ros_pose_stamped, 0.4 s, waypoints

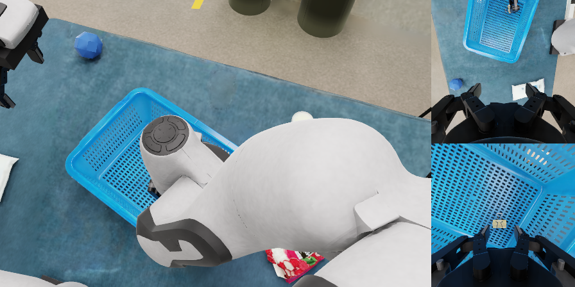R 294 103 57, 0 -2 -100, 17 -98 2, 48. L 331 384 337, 1 2 -100, -100 2 -1, 85. Camera 80 -39 892, 40 14 -91, 32 -95 0
right_pose: {position: {x: 0.2942, y: 0.1032, z: 0.0571}, orientation: {x: 0.996, y: 0.087, z: -0.001, w: 0.011}}
right_gripper: {position: 0.0475}
left_pose: {position: {x: 0.3309, y: 0.3841, z: 0.3368}, orientation: {x: -0.701, y: 0.713, z: 0.002, w: 0.011}}
left_gripper: {position: 0.0849}

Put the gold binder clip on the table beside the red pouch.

right_pose: {position: {x: 0.2946, y: 0.1076, z: 0.0284}, orientation: {x: 0.997, y: 0.077, z: -0.002, w: 0.000}}
right_gripper: {position: 0.0481}
left_pose: {position: {x: 0.3308, y: 0.3843, z: 0.3370}, orientation: {x: -0.701, y: 0.713, z: 0.002, w: 0.011}}
